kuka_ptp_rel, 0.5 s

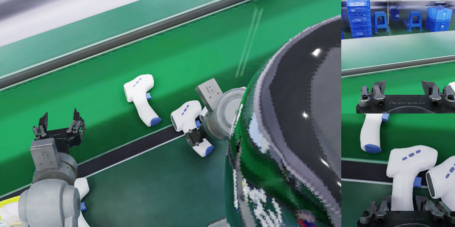R joints -18 44 -50 112 113 -30 65, 445 -118 18, 40 8 -91, 20 -98 0, 41. L joints 80 -74 -26 -118 -19 37 -6, 543 178 138, 91 -16 -38, -17 -99 2, 63. Camera -45 121 971, 51 -18 -84, -33 -94 0

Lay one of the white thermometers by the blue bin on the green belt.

R: PTP_REL {A1 4.16, A2 -0.60, A3 -3.69, A4 1.15, A5 2.39, A6 2.24, A7 0.00}
R: GRIP(0.0)
L: PTP_REL {A1 -17.28, A2 15.30, A3 22.94, A4 1.44, A5 -37.32, A6 3.46, A7 -36.72}
L: GRIP(62.4)
